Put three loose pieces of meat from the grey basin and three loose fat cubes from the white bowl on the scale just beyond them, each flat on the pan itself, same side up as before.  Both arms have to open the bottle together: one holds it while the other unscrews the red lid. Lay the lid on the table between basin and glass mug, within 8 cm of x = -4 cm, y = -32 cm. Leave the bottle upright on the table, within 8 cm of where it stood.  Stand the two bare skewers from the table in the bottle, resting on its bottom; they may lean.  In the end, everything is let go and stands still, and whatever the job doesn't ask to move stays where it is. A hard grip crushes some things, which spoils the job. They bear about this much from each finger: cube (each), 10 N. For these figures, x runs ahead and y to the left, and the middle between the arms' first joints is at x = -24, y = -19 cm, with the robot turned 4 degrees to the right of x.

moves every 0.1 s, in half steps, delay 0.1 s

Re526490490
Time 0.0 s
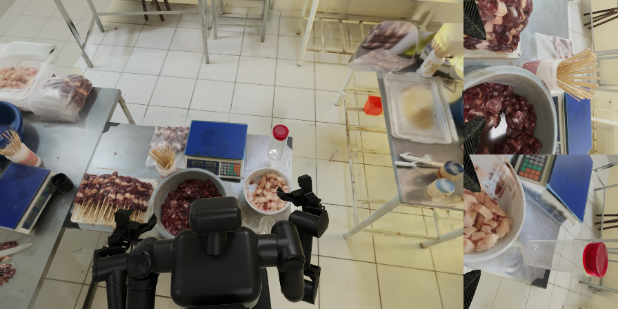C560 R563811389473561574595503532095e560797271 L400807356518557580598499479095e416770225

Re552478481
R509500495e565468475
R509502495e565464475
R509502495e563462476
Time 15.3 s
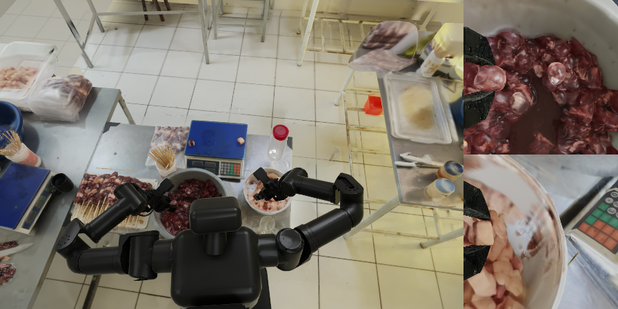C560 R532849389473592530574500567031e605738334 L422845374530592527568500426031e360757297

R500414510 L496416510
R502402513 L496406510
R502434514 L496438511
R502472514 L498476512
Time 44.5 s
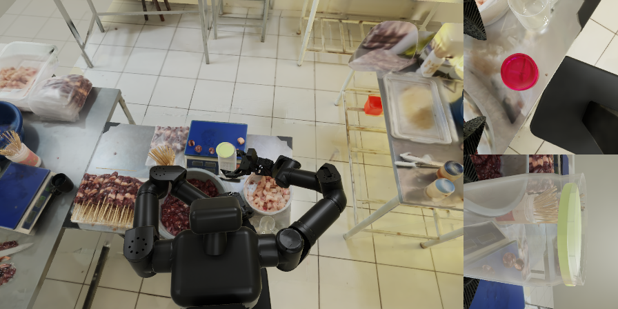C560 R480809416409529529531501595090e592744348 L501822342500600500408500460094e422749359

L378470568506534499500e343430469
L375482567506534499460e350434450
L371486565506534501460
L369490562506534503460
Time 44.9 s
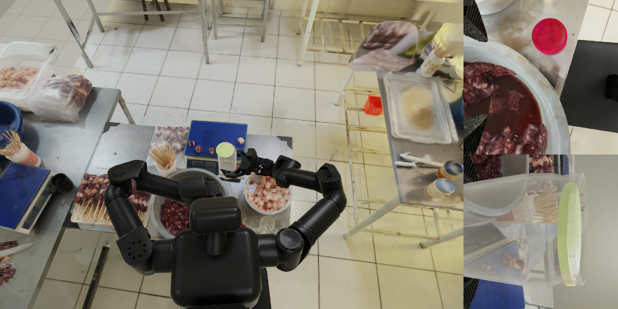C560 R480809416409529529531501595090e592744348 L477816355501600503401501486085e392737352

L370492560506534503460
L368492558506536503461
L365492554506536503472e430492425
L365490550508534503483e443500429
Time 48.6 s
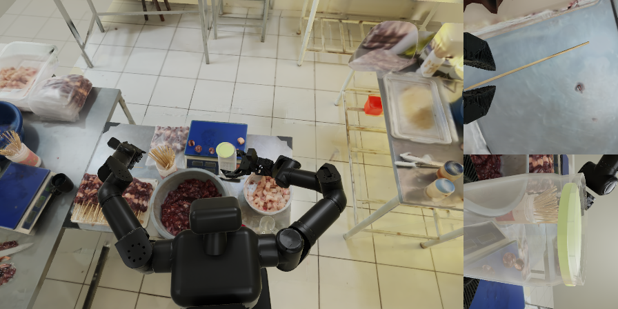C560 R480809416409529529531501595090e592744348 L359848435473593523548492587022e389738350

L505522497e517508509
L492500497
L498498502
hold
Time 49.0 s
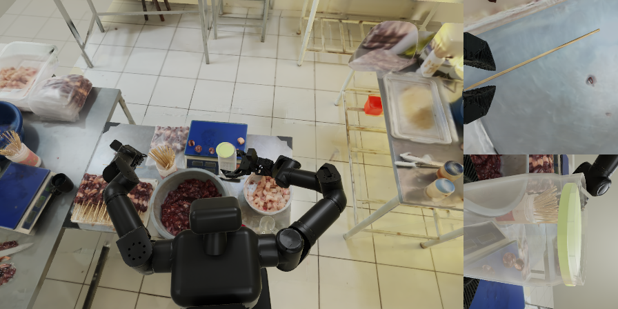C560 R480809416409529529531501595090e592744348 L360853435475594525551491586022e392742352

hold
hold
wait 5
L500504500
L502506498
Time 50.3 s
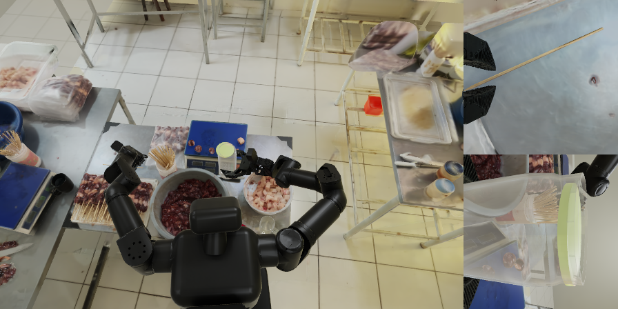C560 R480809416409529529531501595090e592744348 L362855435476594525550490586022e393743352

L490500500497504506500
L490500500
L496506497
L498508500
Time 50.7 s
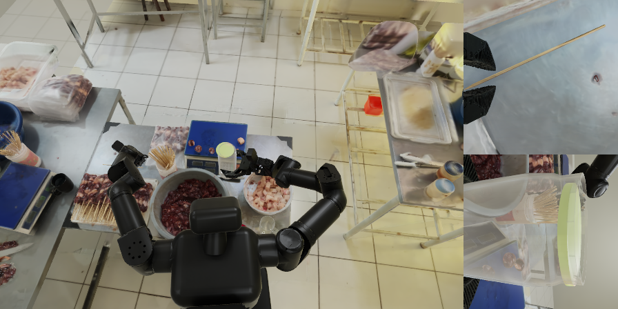C560 R480809416409529529531501595090e592744348 L361855435475594524551492585022e395745353

L498506500
L498506498
L500508498
L500500500
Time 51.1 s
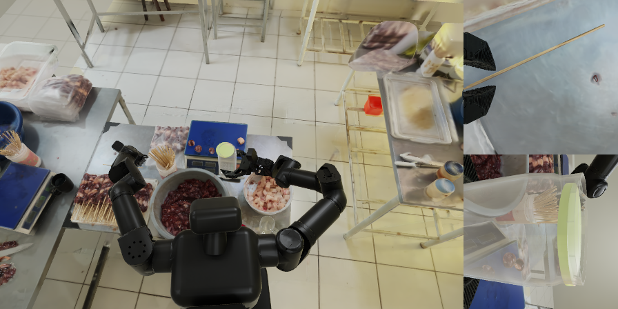C560 R480809416409529529531501595090e592744348 L361856436475594525552491585022e396746353

L500500500
hold
hold
L500502500502500500477
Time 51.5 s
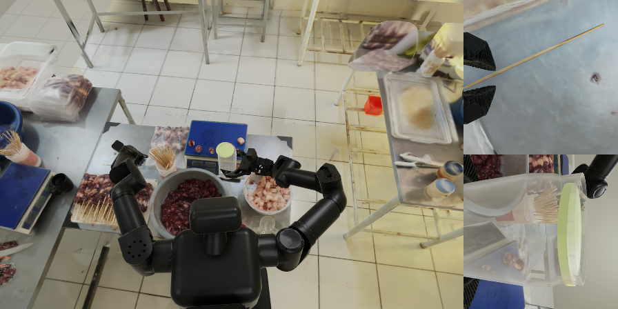C560 R480809416409529529531501595090e592744348 L361856436475594524552492585022e396747353

L500502500502500500477
L501504496500500500484
L499506496
L499504496
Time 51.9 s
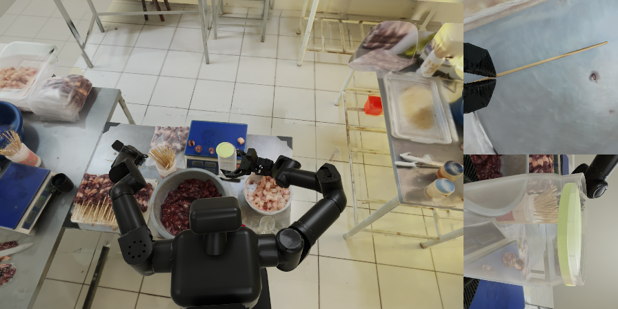C560 R480809416409529529531501595090e592744348 L361855437475593525552491585004e396746353

L499504496
L501506494
L501506494
L501504496
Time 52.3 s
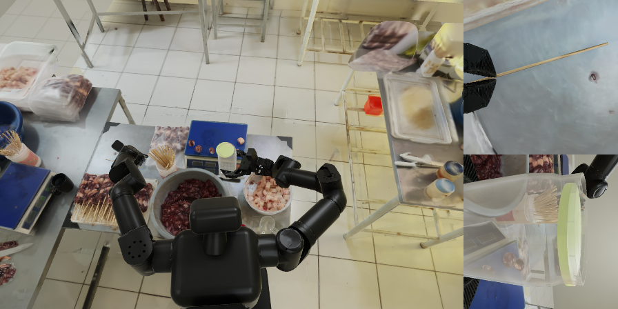C560 R480809416409529529531501595090e592744348 L361855437475593525551491585004e396746353

L501504496
L501474496
L501444496
L495402505
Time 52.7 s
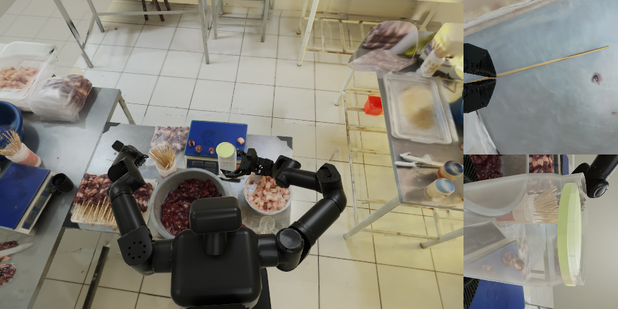C560 R480809416409529529531501595090e592744348 L362854435475594524552492585003e394742353

L494378511
L496416511
L496464511
L495494503
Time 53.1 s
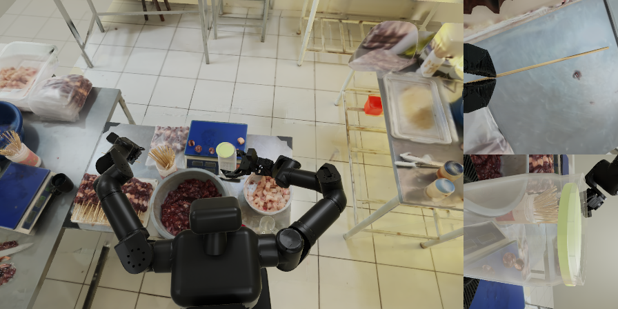C560 R480809416409529529531501595090e592744348 L362838436475594525552491585003e390726352

L493496503
L493496503
L495496503
L495496503
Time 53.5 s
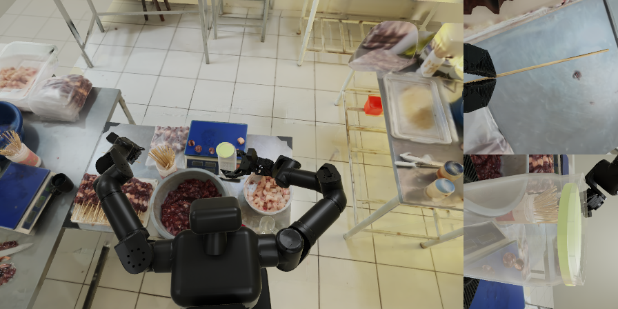C560 R480809416409529529531501595090e592744348 L361838436475594524552491585003e390726352

L498496502
hold
hold
hold
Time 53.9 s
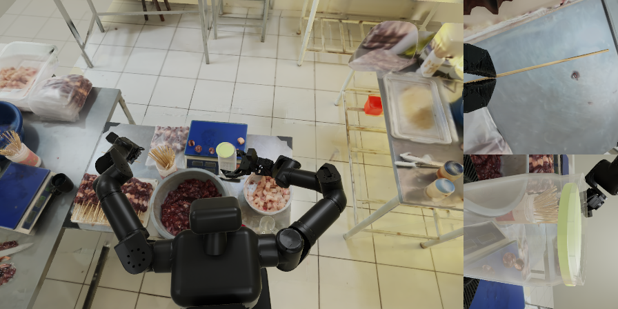C560 R480809416409529529531501595090e592744348 L361837436475594525551491585003e390725352

hold
L512476512503502496497
L526450525505504493497
L550422549511506486497
L572412563516508480497
L581406569518506479497
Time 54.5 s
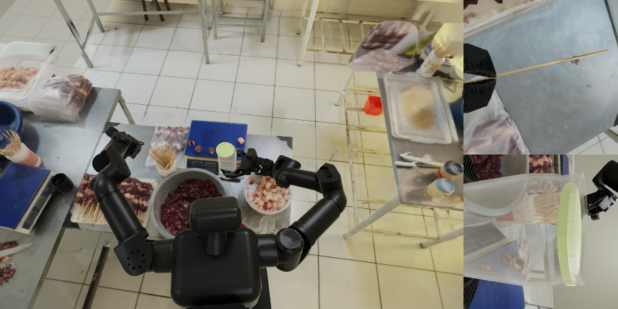C560 R480809416409529529531501595090e592744348 L368827442482594530553484583003e389721351

L584408563518506477497
L590408556516504476497
L592408553517502474497
L600410534517500474497
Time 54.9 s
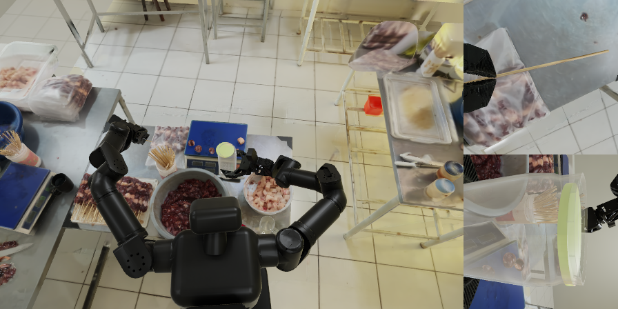C560 R480809416409529529531501595090e592744348 L385809454498591541552465578003e390714350

L604410518515496474497
L607408494511490471497
L607408480511488471497
L605408468511488471497
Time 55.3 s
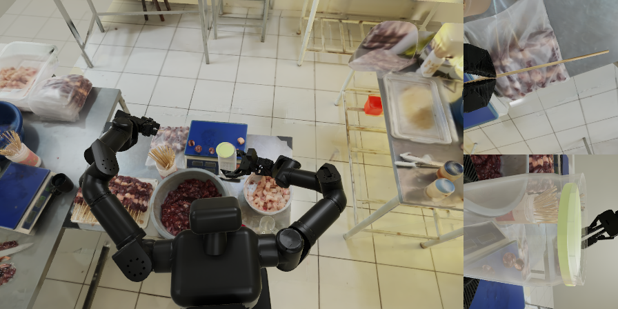C560 R480809416409529529531501595090e592744348 L404792456512586550539449577003e387704345

L606406464511490470497
L602402471514494468497
L601400481516496468500
L597398491516498468500
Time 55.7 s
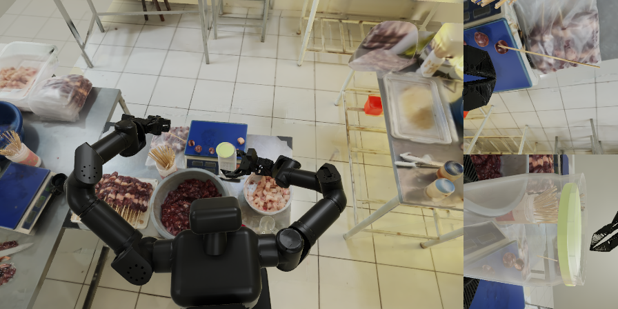C560 R480809416409529529531501595090e592744348 L424774450526577559520436574000e382694335

L598396495516502466500
L500500500500500500500
L500500500500500500500
L510492500501498492500
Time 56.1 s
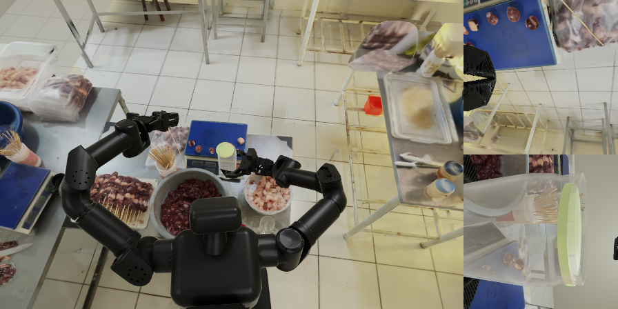C560 R480809416409529529531501595090e592744348 L434763450534569563511430570000e381692332

L522478500503502494500
L504496499
hold
hold
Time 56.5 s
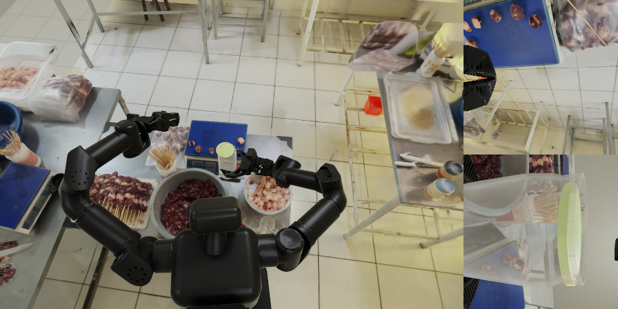C560 R480809416409529529531501595090e592744348 L436762450536568564509429570000e380692332

hold
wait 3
L491528507492502511525
L481556513482502519525
L470596521472502534521
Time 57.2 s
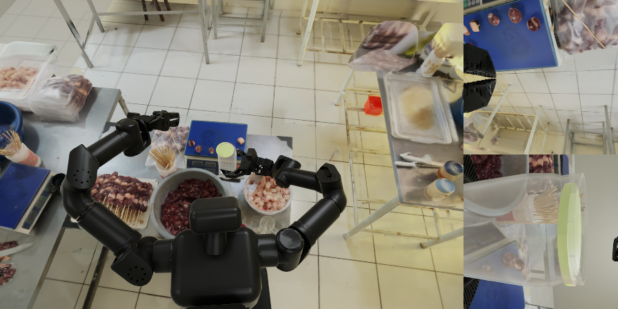C560 R480809416409529529531501595090e592744348 L436764450534572561513432572009e383692335

L459622527464504542509
L458634529462506544500
L454638529464504544500
L464642518469502537500
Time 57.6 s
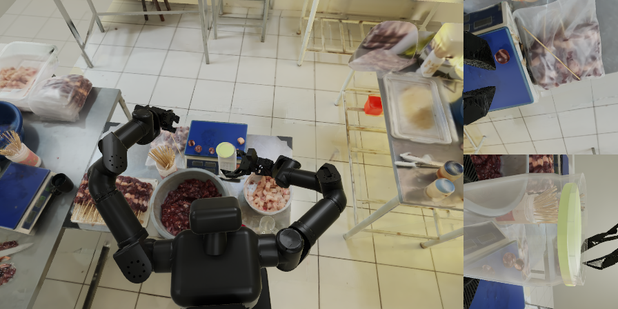C560 R480809416409529529531501595090e592744348 L428786455512591540532459585024e399700350

L474644510475502528500
L480648497485502518500
L488646490492500511500
L493624483493500505500e510586510
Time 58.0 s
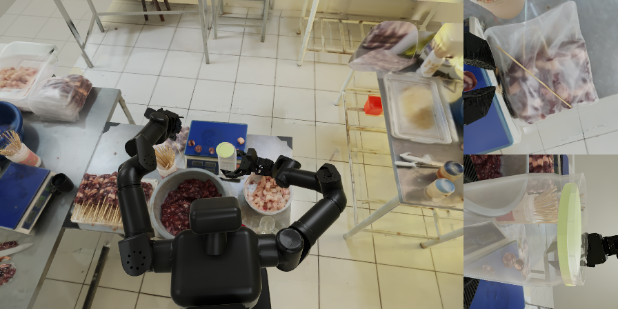C560 R480809416409529529531501595090e592744348 L424813457496596527539477589024e413719360

L499600484e504570503
L502580486
L500570488
L500564490
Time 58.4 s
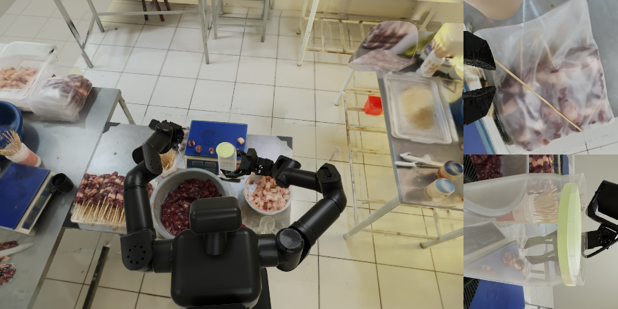C560 R480809416409529529531501595090e592744348 L423832455494597525539480590024e415732361

L500564488
L499540492
L501516494
L500502500
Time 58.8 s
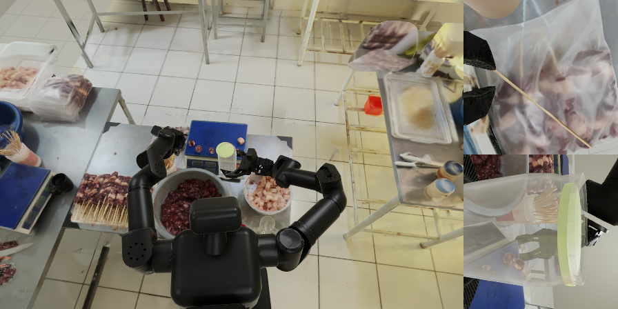C560 R480809416409529529531501595090e592744348 L424841453494597524539480590024e417739361

hold
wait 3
L498506500
L496508499
L498512500502500502500
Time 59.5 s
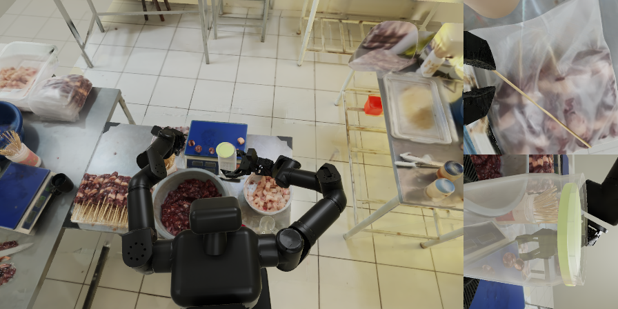C560 R480809416409529529531501595090e592744348 L423841453494597524539480590024e417740361

L498510500
L499512496
L494512497
L494510499
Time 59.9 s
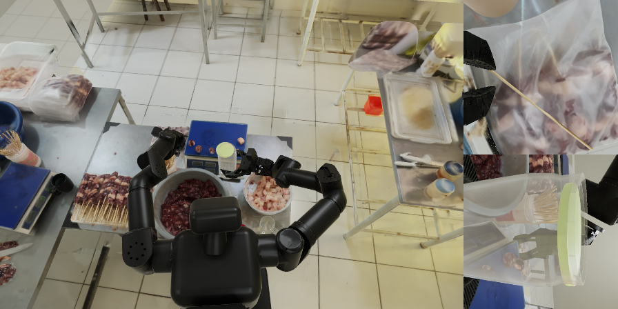C560 R480809416409529529531501595090e592744348 L423843453494597525540479590024e418741361

L496510499
L498512498
L501512496
L500512498
